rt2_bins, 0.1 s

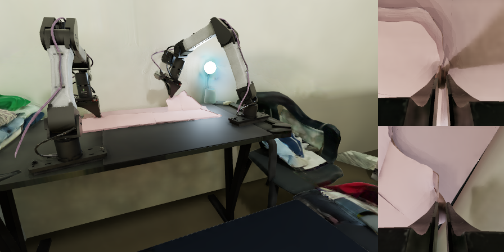R 382 -139 86, 9 43 -90, 93 30 23, 8. L 373 248 30, -5 -1 -100, 98 -19 -5, 9. Camera -642 315 312, 82 -46 -35, -49 -87 0

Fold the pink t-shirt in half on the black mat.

0 128 127 128 128 128 128 254 127 128 128 128 128 128 255
